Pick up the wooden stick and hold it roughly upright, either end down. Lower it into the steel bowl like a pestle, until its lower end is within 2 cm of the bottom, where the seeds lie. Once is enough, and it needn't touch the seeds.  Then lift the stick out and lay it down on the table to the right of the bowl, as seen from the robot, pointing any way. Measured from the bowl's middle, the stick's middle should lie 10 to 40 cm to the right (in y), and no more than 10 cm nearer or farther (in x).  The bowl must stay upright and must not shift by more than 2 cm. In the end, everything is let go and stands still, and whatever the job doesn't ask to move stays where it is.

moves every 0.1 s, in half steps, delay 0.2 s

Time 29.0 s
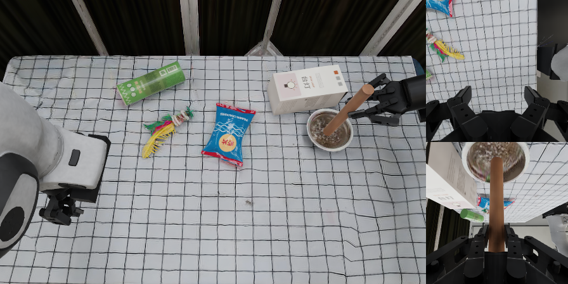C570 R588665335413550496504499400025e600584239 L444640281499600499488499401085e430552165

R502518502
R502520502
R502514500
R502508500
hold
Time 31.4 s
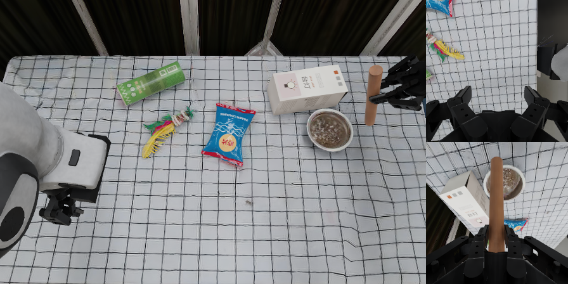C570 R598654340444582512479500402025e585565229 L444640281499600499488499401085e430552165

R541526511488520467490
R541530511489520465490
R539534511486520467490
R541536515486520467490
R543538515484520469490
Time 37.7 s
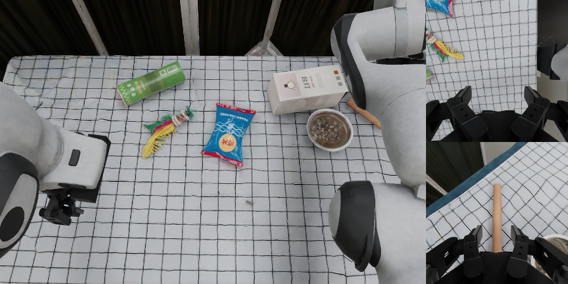C570 R625680351537586465432500427048e570602259 L444640281499600499488499401085e430552165

hold
hold
hold
hold
hold
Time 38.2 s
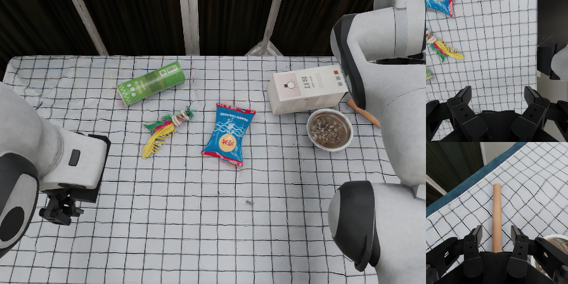C570 R625680351537586465432500427048e570602259 L444640281499600499488499401085e430552165

hold
hold
hold
hold
hold
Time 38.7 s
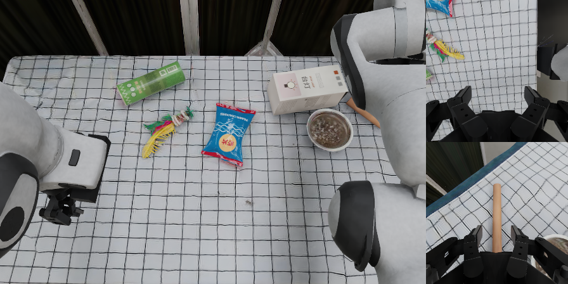C570 R625680351537586465432500427048e570602259 L444640281499600499488499401085e430552165

hold
hold
hold
hold
hold
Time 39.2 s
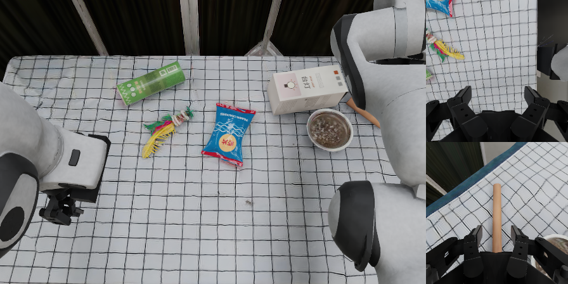C570 R625680351537586465432500427048e570602259 L444640281499600499488499401085e430552165

done
